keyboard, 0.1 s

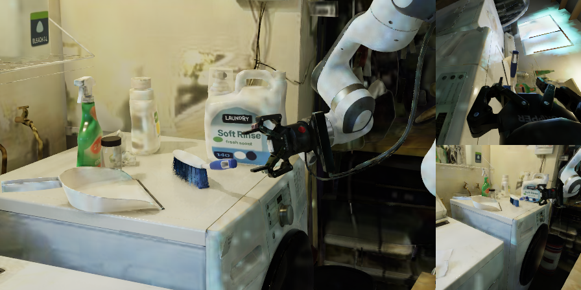R 70 348 1285, -89 15 -43, -23 -96 15, 87. Camera 444, 0 25 97, 100 0 0

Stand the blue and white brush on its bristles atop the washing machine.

> d1
